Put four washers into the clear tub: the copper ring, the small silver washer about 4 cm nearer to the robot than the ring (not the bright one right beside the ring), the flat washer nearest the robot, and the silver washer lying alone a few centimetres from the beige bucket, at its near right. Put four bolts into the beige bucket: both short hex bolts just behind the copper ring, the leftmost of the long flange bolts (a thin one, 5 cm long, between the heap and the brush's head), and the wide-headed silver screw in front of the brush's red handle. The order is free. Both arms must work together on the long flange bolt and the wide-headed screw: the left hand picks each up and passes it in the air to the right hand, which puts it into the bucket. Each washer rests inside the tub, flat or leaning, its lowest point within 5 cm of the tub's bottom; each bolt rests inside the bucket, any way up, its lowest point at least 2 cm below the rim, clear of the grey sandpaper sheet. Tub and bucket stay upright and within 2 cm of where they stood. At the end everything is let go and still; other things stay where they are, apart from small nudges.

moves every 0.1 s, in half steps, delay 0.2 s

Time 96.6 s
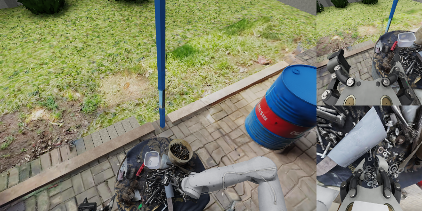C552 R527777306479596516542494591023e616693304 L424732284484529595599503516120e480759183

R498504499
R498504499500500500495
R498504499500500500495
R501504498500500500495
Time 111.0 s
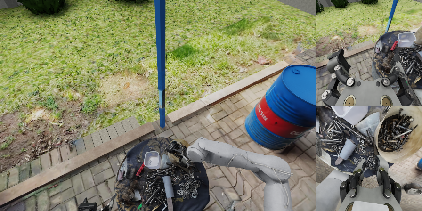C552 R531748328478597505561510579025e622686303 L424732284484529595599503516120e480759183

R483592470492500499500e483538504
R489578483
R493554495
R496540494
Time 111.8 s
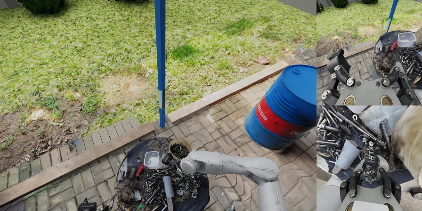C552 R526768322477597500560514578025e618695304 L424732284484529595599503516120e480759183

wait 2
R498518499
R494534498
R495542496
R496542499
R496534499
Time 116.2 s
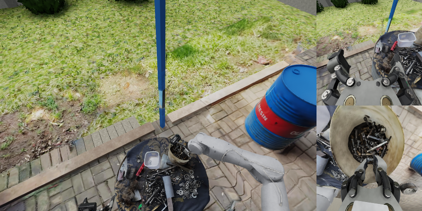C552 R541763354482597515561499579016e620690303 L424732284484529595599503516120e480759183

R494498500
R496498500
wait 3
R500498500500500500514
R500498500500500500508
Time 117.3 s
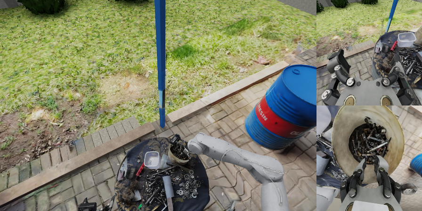C552 R540762354482597516561499579024e620690303 L424732284484529595599503516120e480759183

R501482496500498500500
R502466494500496500500
R496438475500476500500
R494424457500456500500
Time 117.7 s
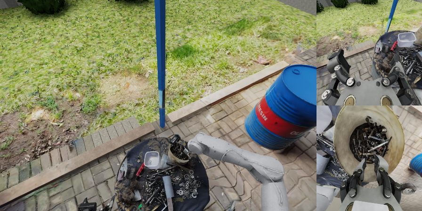C552 R540758352482597514557499582024e621688303 L424732284484529595599503516120e480759183

R483430436502444501500
R476446421502438501500
R468472407500436500500
R466486408500436500500
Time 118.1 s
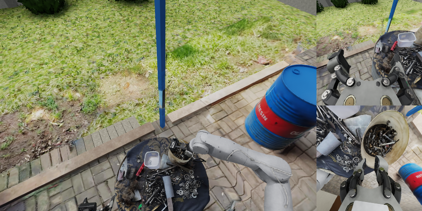C552 R536747340478597507525499597024e623684302 L424732284484529595599503516120e480759183

R464520412499434497500
R462544418501434498500e469500508
R471574436499442497500e467514509
R479590452499450497500
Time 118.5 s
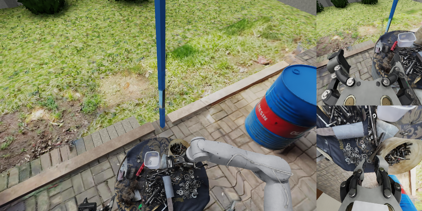C552 R528749323477597497478498597024e620684303 L424732284484529595599503516120e480759183

R485584471499472497500
R491574479497490497500
R493552489
R498538493
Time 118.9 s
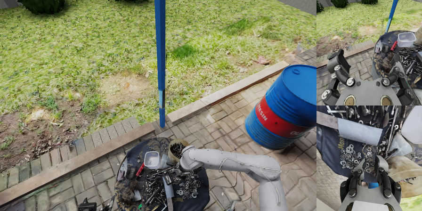C552 R524764317480598492456498590024e615688304 L424732284484529595599503516120e480759183

R500518496
R501508498
hold
hold
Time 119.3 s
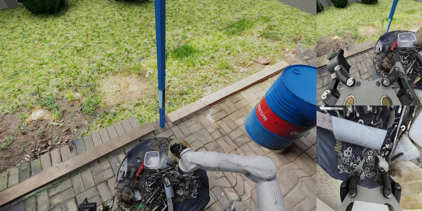C552 R523768316480598492456499590024e614691304 L424732284484529595599503516120e480759183

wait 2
R498518499492500499500
R496532500485500499500
R496540499486502497500
R497540497486502497500
R496532494493500497500
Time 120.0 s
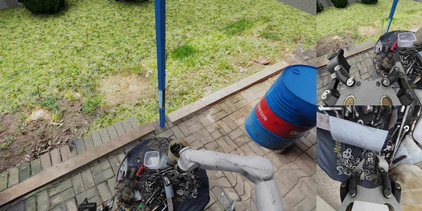C552 R523773317481597485456505590024e611694305 L424732284484529595599503516120e480759183

R497526497
R497514497
R501510498
R500506500
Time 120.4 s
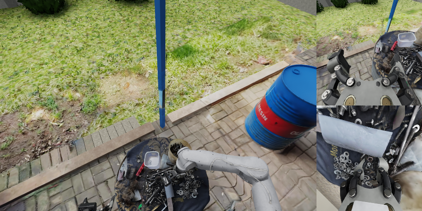C552 R522778316482597482456509589024e609696305 L424732284484529595599503516120e480759183

hold
R500504500498500499495
R501502498498500499495
R503502499500500500495
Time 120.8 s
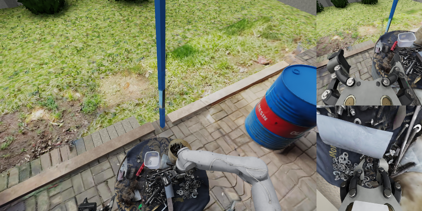C552 R522779316482597481456509589023e609697305 L424732284484529595599503516120e480759183

R503502499500500500495
R503502499500500500495
R502502501500500500495
R502502501500500500495
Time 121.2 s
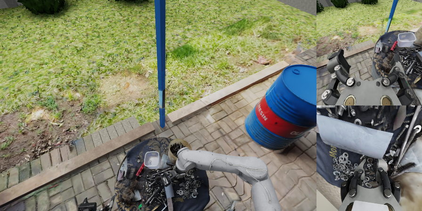C552 R522779316482597481456509589018e609697305 L424732284484529595599503516120e480759183

R502502501500500500495
R504502501498500499495
R504502501498500499495
R502502501500500500495
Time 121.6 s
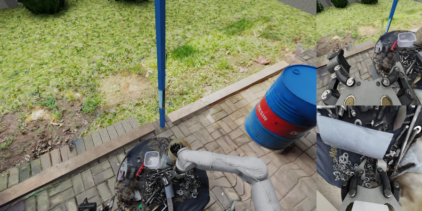C552 R522779315481596481455509589014e609697305 L424732284484529595599503516120e480759183

R502502501501500498508
hold
hold
hold
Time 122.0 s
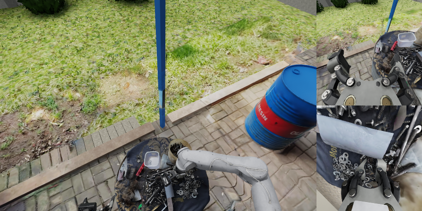C552 R522779316482596481456509589014e609697305 L424732284484529595599503516120e480759183

R501486503500502500500
R503472503
R491442514502508501500
R476420525504514501500
R441410544507522503500
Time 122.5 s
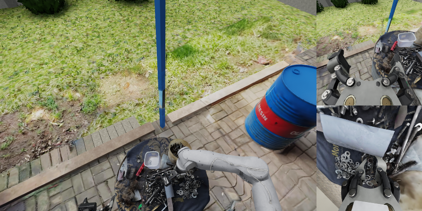C552 R523775316483597481459511591014e608694305 L424732284484529595599503516120e480759183

R417414557510528502500
R395416564510530502500
R386420564508530501500
R390430560508526501500
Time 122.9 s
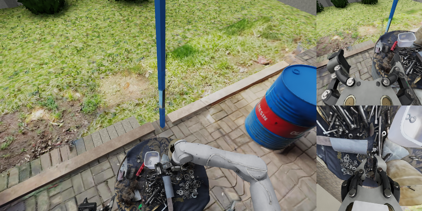C552 R511760327480597489478506597014e597688304 L424732284484529595599503516120e480759183

R398438552506524500500
R414474541506522502500
R425504530506520502500
R450552513504518500500
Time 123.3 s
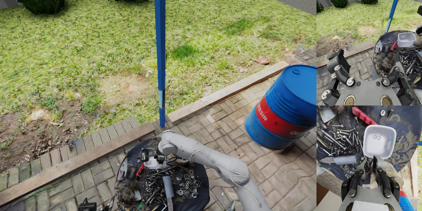C552 R493750339480598498496501600014e577687299 L424732284484529595599503516120e480759183

R465580502503516499500
R481584495500508500500
R485572494
R489548496
